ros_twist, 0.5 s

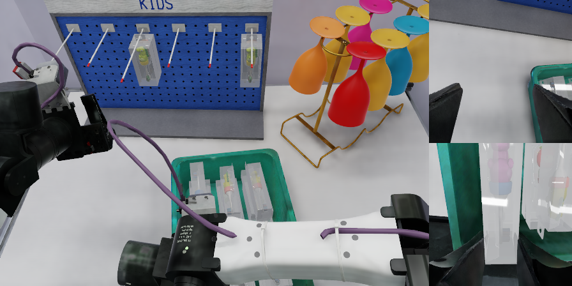R 94 46 126, 49 2 -87, 9 -100 3, 28. L 310 264 274, 88 -9 -46, 0 -98 20, 83. Camera -122 -4 751, 65 5 -76, 2 -100 -4

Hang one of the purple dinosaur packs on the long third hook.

right_twist: {linear: {x: 0.076, y: 0.016, z: 0.090}, angular: {x: -0.21, y: -0.17, z: 0.43}}
right_gripper: {position: 0.016}
left_twist: {linear: {x: 0.000, y: 0.000, z: 0.000}, angular: {x: 0.00, y: 0.00, z: 0.00}}
left_gripper: {position: 0.082}
